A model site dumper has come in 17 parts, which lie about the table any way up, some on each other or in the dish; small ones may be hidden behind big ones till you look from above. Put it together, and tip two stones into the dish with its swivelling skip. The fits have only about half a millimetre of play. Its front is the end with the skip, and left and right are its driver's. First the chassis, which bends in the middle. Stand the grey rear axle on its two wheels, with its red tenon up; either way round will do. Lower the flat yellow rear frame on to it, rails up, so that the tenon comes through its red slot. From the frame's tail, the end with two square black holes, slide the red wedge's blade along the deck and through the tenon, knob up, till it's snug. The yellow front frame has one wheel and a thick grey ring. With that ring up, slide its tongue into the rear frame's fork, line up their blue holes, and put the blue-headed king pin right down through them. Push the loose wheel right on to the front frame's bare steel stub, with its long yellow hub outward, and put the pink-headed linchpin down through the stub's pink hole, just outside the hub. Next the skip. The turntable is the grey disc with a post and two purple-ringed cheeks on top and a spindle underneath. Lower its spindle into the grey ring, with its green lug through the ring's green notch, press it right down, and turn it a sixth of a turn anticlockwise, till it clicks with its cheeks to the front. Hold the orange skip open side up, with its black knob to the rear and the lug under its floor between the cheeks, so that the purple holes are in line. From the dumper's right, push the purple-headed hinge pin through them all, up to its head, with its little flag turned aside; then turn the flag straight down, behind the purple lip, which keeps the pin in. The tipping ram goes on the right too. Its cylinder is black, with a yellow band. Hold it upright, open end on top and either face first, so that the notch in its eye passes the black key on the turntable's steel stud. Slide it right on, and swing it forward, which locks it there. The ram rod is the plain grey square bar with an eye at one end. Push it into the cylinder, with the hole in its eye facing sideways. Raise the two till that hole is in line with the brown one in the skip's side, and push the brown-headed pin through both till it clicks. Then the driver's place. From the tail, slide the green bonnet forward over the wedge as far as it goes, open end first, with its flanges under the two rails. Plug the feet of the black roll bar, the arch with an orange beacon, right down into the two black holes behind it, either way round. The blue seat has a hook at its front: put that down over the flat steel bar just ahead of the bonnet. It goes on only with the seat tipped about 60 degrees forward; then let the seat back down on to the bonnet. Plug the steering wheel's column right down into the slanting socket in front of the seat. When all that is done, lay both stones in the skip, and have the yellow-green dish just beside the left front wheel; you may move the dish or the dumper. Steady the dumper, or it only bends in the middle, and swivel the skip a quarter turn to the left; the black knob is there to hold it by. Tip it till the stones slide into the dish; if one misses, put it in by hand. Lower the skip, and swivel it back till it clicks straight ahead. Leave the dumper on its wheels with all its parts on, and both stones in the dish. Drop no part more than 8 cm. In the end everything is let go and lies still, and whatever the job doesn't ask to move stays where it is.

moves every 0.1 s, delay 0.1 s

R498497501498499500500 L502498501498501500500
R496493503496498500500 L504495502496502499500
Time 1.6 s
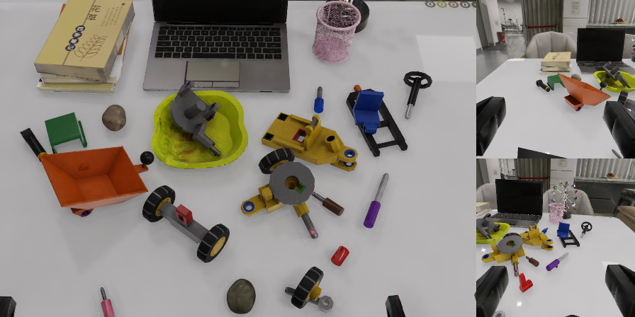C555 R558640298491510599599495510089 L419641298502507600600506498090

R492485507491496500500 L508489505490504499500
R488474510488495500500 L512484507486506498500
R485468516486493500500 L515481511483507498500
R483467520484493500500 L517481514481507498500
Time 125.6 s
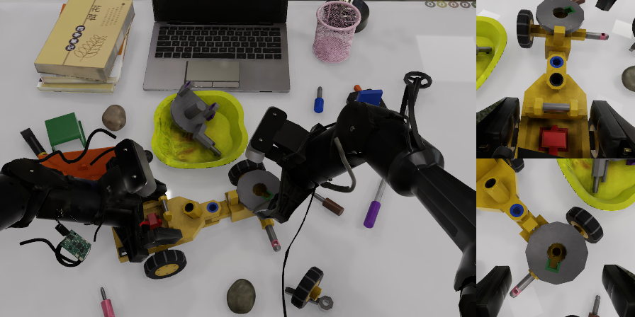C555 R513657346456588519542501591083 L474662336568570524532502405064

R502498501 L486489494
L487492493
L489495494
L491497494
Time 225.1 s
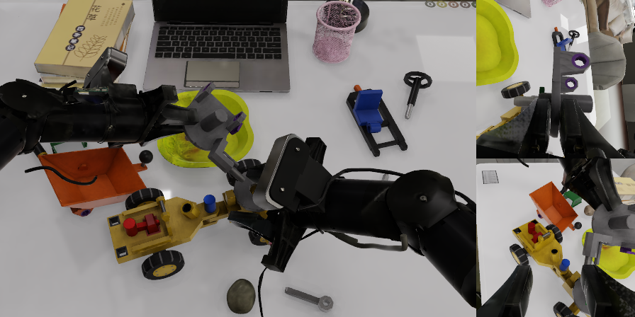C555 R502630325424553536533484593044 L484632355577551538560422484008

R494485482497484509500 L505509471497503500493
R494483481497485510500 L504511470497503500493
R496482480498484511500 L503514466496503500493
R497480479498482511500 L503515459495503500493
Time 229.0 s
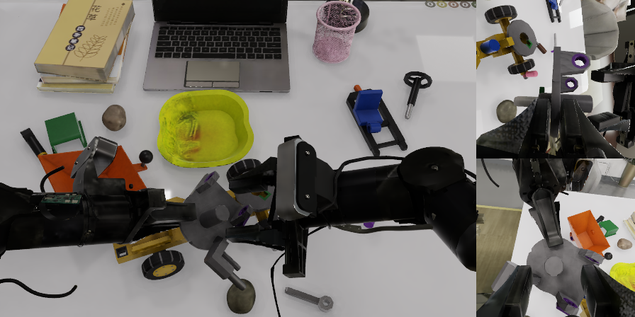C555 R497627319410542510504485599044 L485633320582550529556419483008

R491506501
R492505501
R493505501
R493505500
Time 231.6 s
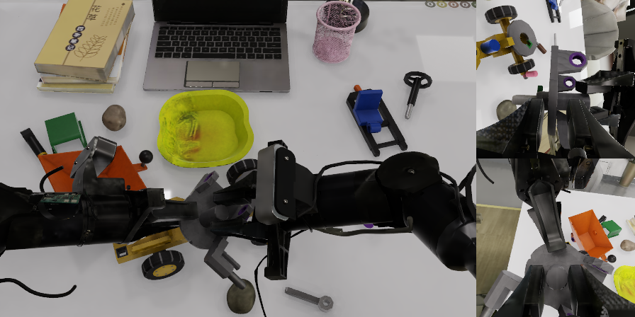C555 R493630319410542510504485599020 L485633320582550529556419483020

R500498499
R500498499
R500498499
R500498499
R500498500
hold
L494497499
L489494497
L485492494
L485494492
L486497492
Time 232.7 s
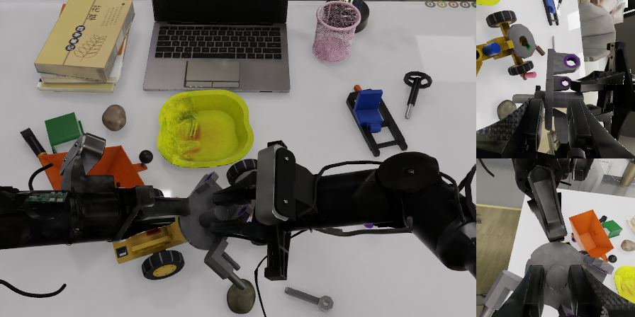C555 R493630319410542510504485599020 L482630320582549530555419482020

L489499493
L490501494
L493503495
L493503496
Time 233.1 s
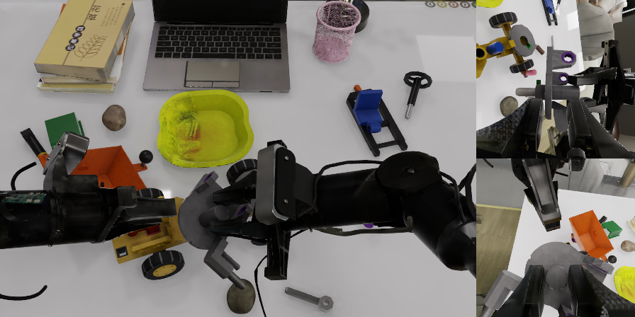C555 R493629319410542510503485599020 L479628318582548530555419481020

L493502496
L492502495
L494503496
L496504497
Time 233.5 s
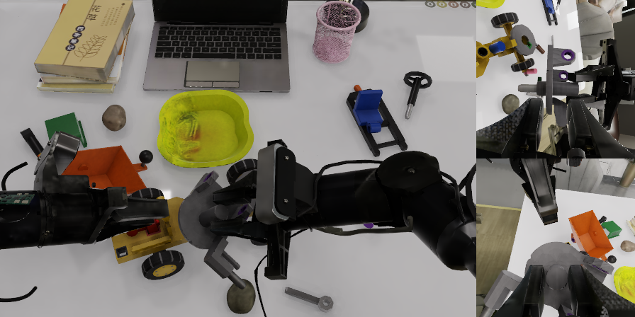C555 R493629319410542510504485599020 L477627317582548530555419481020

L498506498
L498506499
L498506499
L499506499
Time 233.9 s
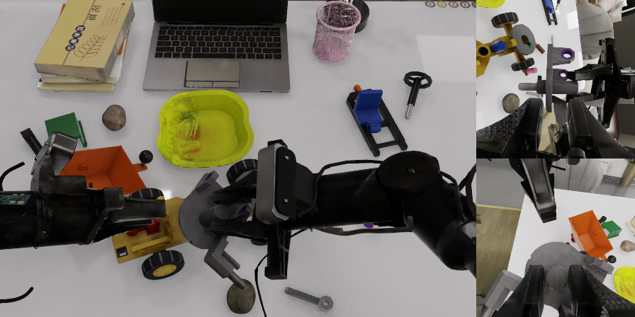C555 R493629319410542510504485599020 L476626317582549530555419481020

L499505499
L500504500
L500503500
hold
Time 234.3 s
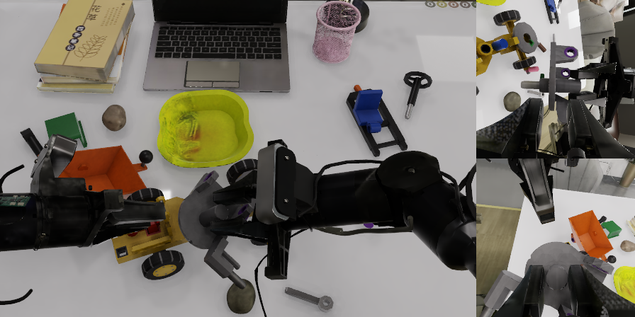C555 R493629319410542510504485599020 L476627317582549529555419482020

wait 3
L500497504500501502500
L500493508501502503500
L499490518504505506530
L498489526507507509530
L496500533508509512517
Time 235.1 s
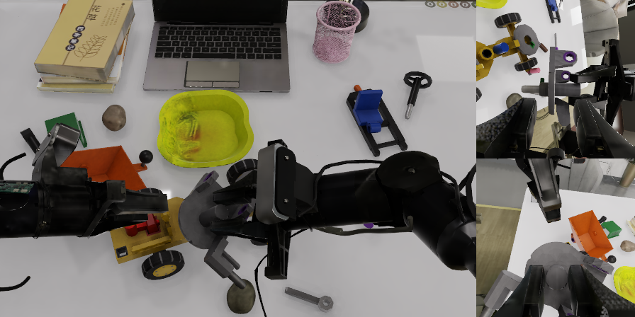C555 R493629319410542510504485599020 L476626320581552527558421479040

L494511537509510513500
L495512528507508510500
L494516527508508509500
L494518528509509510500
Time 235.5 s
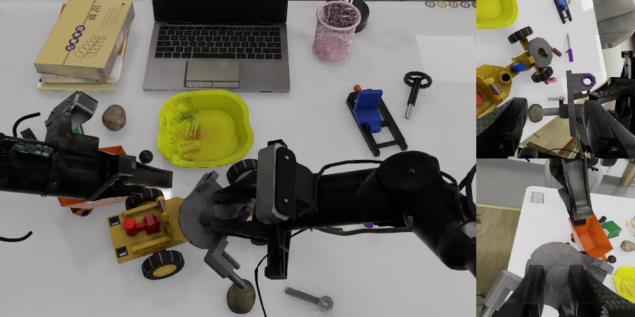C555 R493629319410542510504485599020 L474630330577561522564430469049

L494517526509509509500
R499499500499500499490 L493520526509509509500
R498497501497500499490 L492521527509510509500
R498497500497500498490 L493516523509509508500
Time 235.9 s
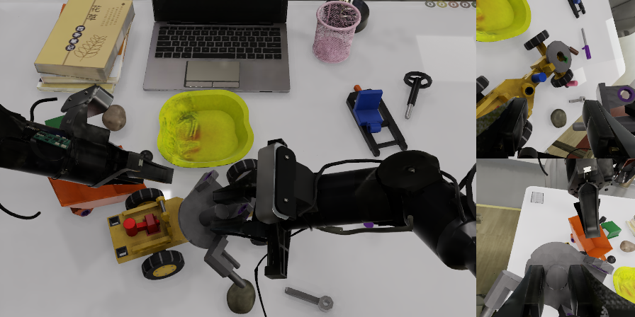C555 R493629320410542510504485599020 L473639338572567517567438459049

R495495501494500497490 L494512519508508507500
R493493502491500495490 L495508516508507506500
R491490505489501493490 L496501511507505504500
R491489506487502492490 L497495506506503502500
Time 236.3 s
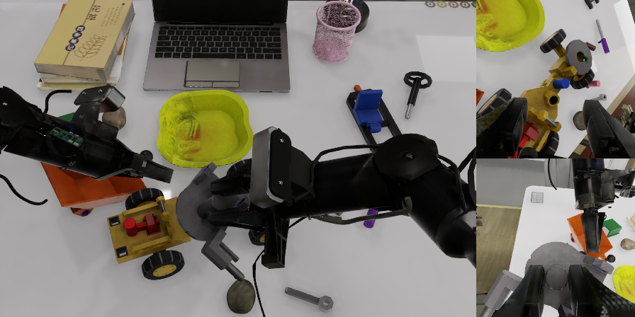C555 R492626321411545508504490599020 L471647344569571514567444451049

R493489508487505491490 L498490503505501501500
R494489510487507490490 L499488502505501500500
R495488512488509490490 L499488502505500500500
R496487515489511490490 L499489502505500500500
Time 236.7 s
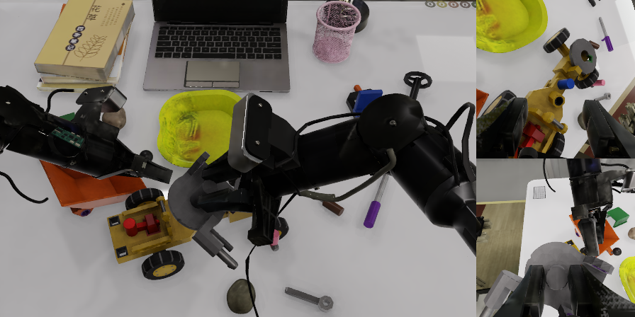C555 R490621323416555504507504600020 L470648344568572513567445450049

R497486517491514490490 L499489502504500500500
R498485519493516491490 L499490502504500500500
R498484520495517492490 L499493501
R499483522496518493490 L500496501
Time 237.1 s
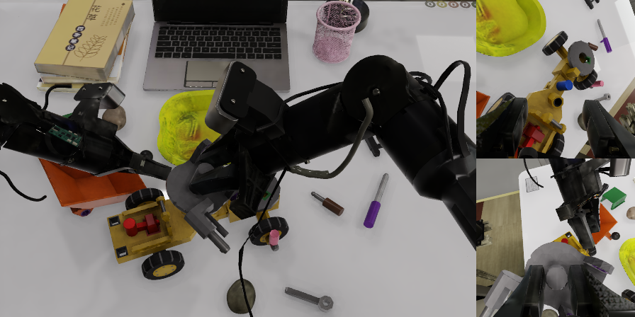C555 R489616326424564505519516597020 L470646345569571515567447448049

R499481523498519495490
R500479524499521496490
R501476526500523497490
R501472528501524498490
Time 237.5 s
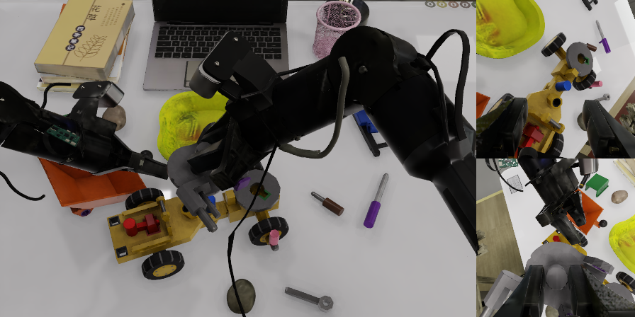C555 R490612331431571512537522590020 L470645345569571515566447447049

R503473529502526499490
R504474529503527500490
R506487527501527498490
R507499524500525496490
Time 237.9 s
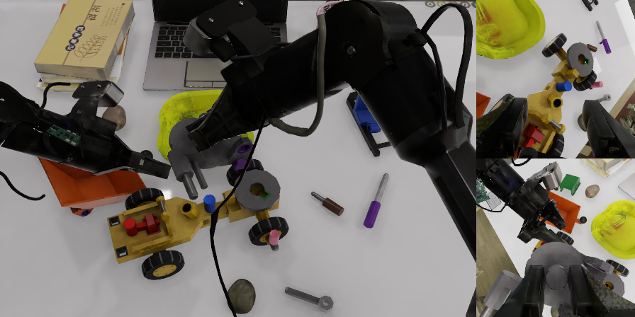C555 R491606337438575524559524577020 L470645345569571516567448447049

R509513521498524494490
R511521519497524493490
R513524518498524492490
R515525518499524491490
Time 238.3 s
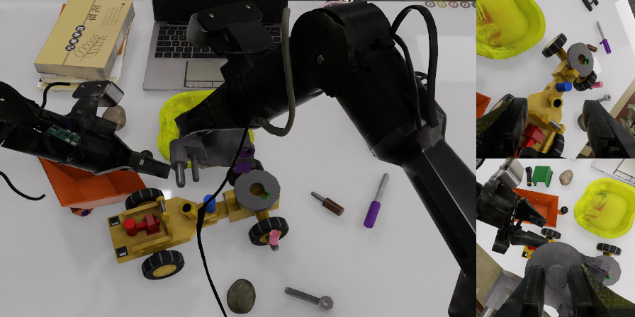C555 R493612340451582529578526557020 L470645345568571516567448447049

R515524518502524491490
R516523519504524491490
R517520520506524491490
R516518523508523491490
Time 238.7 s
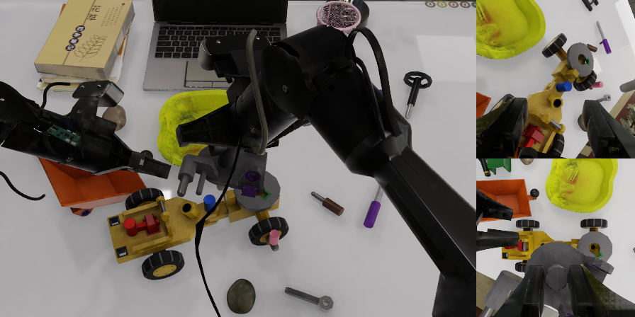C555 R497624340469590529592521532020 L470645345568571516567448447049

R516515525511523491490
R515513525513522491490
R511504523514515493490
R510501523516512494490
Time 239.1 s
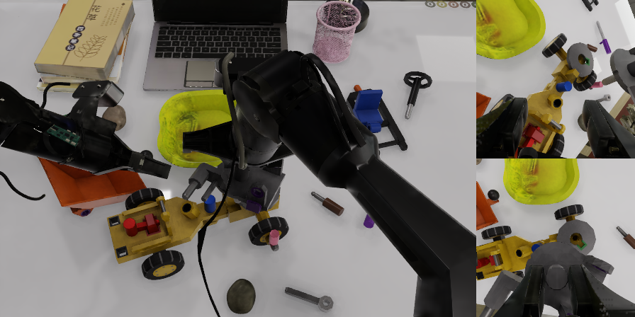C555 R502634342487594532599511506020 L470645345568571516567448447049

R510498523517510494490
R510498523517510494490
R507494523516506495490
R506493523516504495490
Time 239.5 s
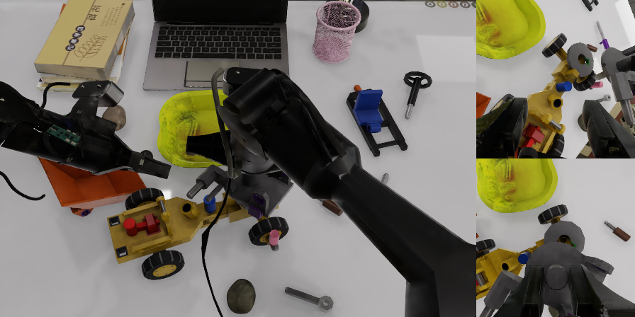C555 R505638342498594535599506491020 L470645345568571516567448447049

R506492522516503495490
R507492522517504495490
R506492522517504495490
R506491522516503495490
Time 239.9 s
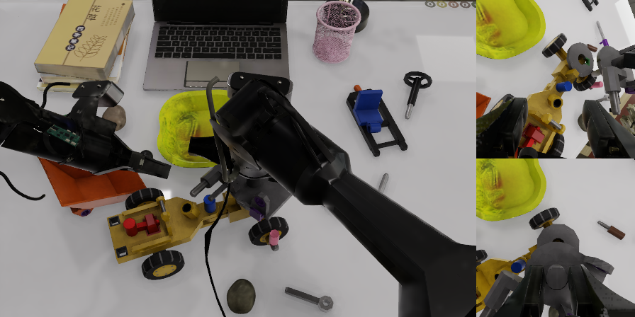C555 R506640343504593538598503483020 L470645345568571516567448447049

R505490522516501495490
R504488521515499495490
R503487520515497495490
R502485520514495496490
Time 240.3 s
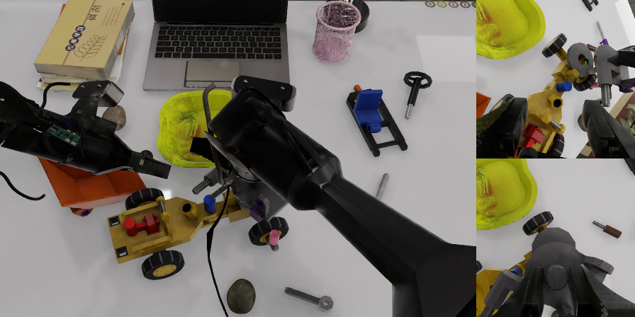C555 R507642344508591540597502476020 L470645345568571516567448447049

R502485520514495496490
R502484520513494496490
R502484520513494496490
R502485518512495496490
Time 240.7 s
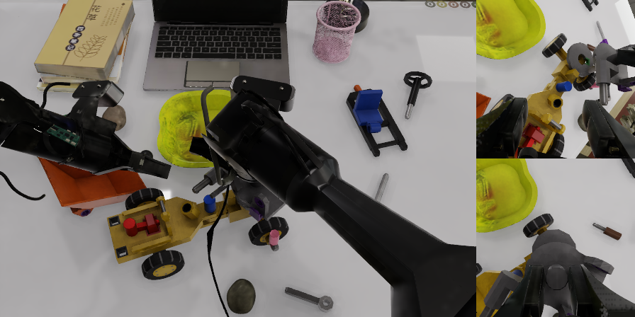C555 R507641345508590543597502477020 L470645345568571516567448447049

R503487514510496497490
R504489510508497497490
R504491507505498498490
R503494504503499499490
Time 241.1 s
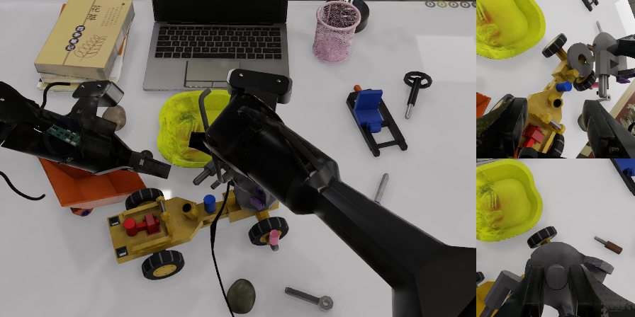C555 R507640348509587549598501480020 L470645345568571516567448447049

R501496502
R500498501
hold
hold
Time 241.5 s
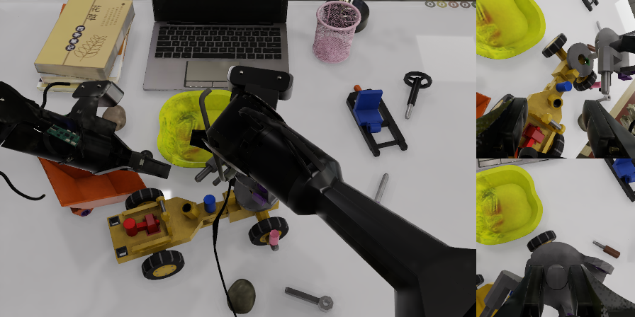C555 R507639348509586550598501481020 L470645345568571516567448447049

R500502501
R500504501
R500509501500501499490
R500513500
R500512500
R500513500
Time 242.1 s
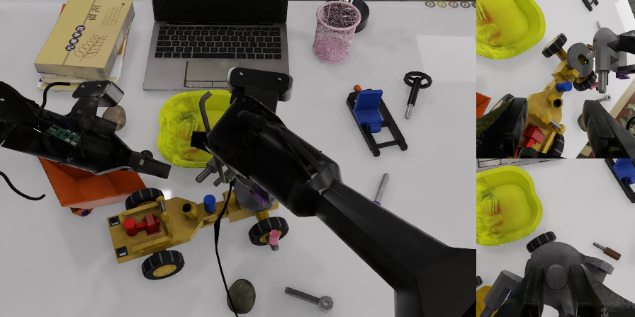C555 R508640349509585551598501481020 L470645345568571516567448447049

R499514500
R499515500
R500516500
R500516500
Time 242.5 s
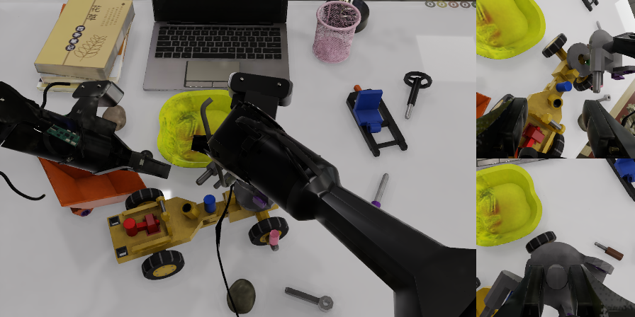C555 R508642349509585552598501481020 L470645345568571516567448447049

R500515500
R500513500
R500511500
R500510500
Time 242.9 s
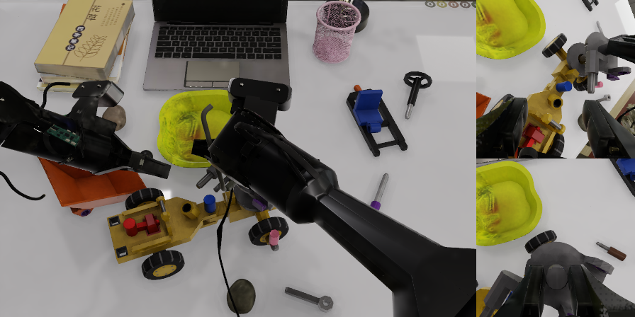C555 R508644349509585552598501481020 L470645345568571516567448447049

R500509500
R500509499
R500508499
R500508499
R500507499
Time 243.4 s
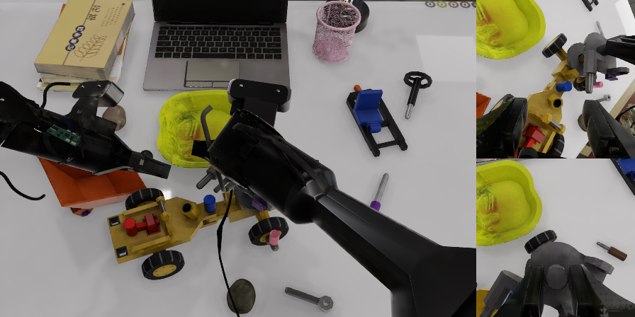C555 R508645349509585551598501481020 L470645345568571516567448447049

R500504499
R500502500
hold
hold
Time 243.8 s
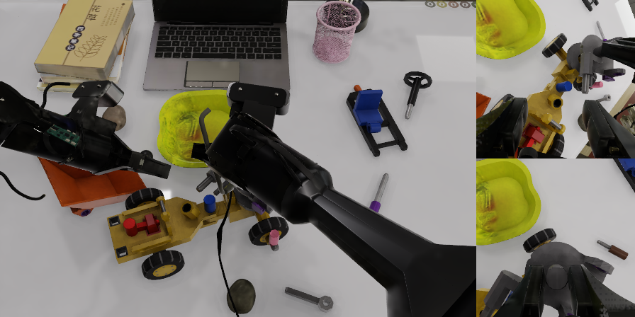C555 R508647349510586551598500480020 L470645345568571516567448447049

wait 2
R501500500
R501501500
R501503500
R500505499
R500506499
R500506500
R500506500
R499506501
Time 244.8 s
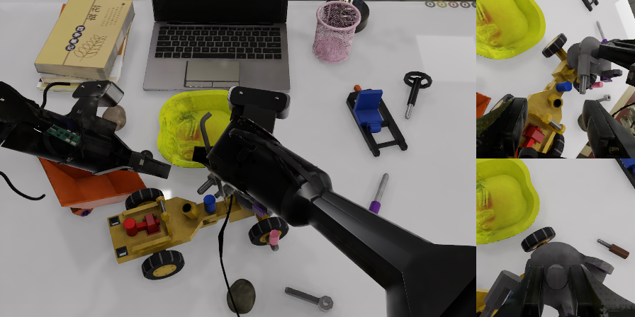C555 R508648349510586550598500480020 L470645345568571516567448447049

R500505500
R500503500
hold
hold
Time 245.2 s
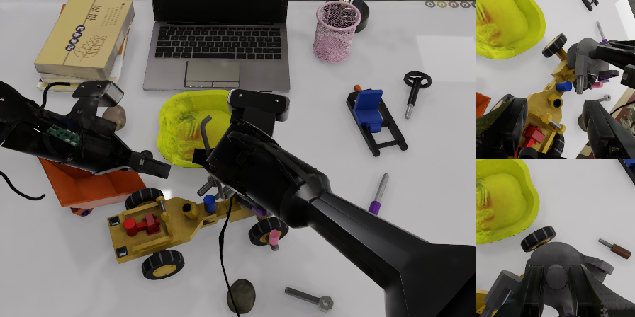C555 R508649349510586550598500480020 L470645345568571516567448447049

hold
R500504500
R499506500
R499508500
R499509500
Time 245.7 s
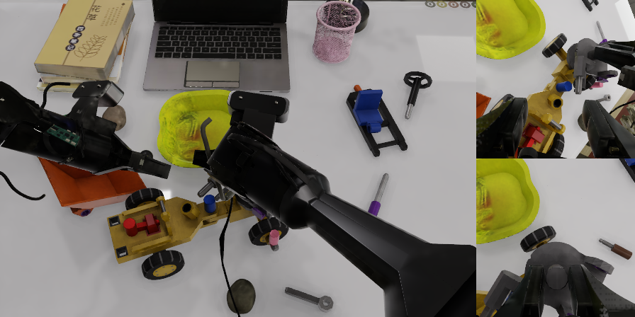C555 R508650349510586551598500480020 L470645345568571516567448447049

R500509500
R500509500
R500509500
R500506500
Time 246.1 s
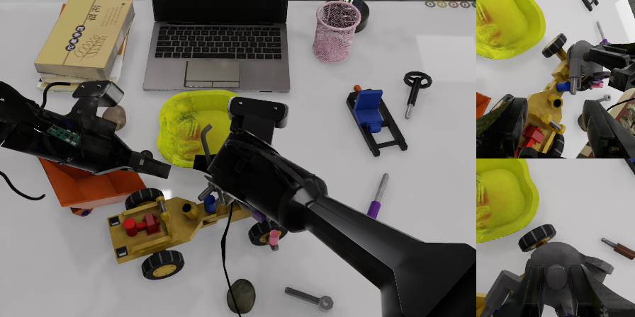C555 R508653349510586551598500480020 L470645345568571516567448447049

R500504500
R499503500
R499502500
R500502500
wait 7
R499501500500497500490
R499501500500495500490
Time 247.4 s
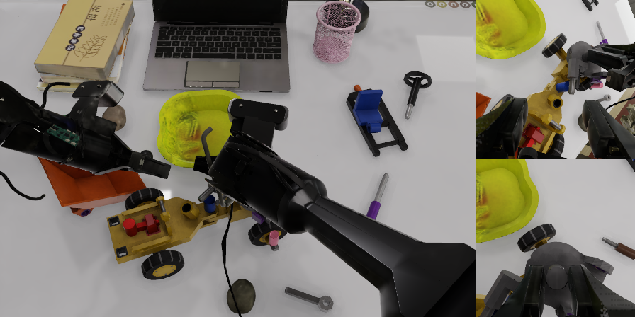C555 R508654349510586551598500480020 L470645345568571516567448447049

R499501500500490500490
R499500499500486500490
R499500500500482500490
R499500500500481500490
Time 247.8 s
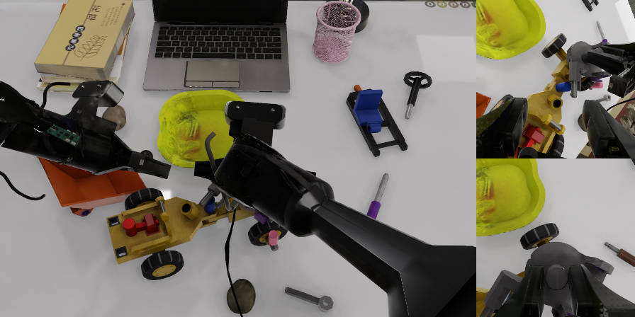C555 R507654349505585552600499491020 L470645345568571516567448447049

R499500500500480500490
R499500500500480500490
R499500500500479500490
R499500499500479500490
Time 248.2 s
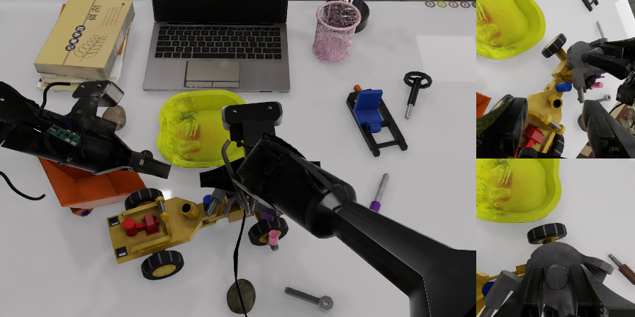C555 R507654349494585552599499513020 L470645345568571516567448447049

R499500499499479500490
R499500499499479501490
R499500499499479501490
R499500499500479500490
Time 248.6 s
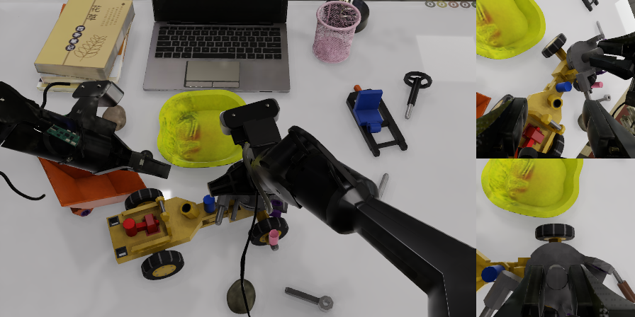C555 R507654349483586549594498535020 L470645345568571516567448447049

R499500499500479500490
R499500498500479500490
R498500498500478500490
R498500498500478500490
